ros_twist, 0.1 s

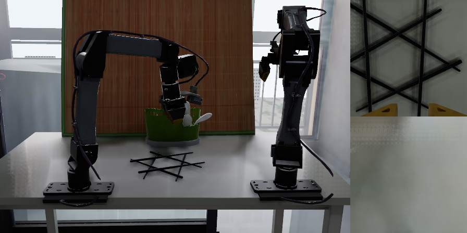R 272 -354 296, 44 2 -90, 0 -100 -2, 93. L 166 20 170, 4 -12 -99, -93 -36 1, 18. Camera -950 37 483, 97 -1 -26, -2 -100 0

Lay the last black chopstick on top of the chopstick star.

right_twist: {linear: {x: 0.000, y: 0.000, z: 0.000}, angular: {x: 0.00, y: 0.00, z: 0.00}}
right_gripper: {position: 0.093}
left_twist: {linear: {x: -0.026, y: 0.170, z: 0.134}, angular: {x: -0.47, y: -0.21, z: 0.00}}
left_gripper: {position: 0.019}
